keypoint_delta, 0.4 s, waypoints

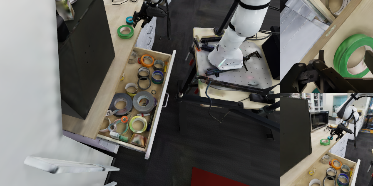R -13 731 890, -42 90 -13, -79 -43 -43, 62. Camera 798, 0 89 45, 100 0 0

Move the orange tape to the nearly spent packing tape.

R501496412527498524531528532
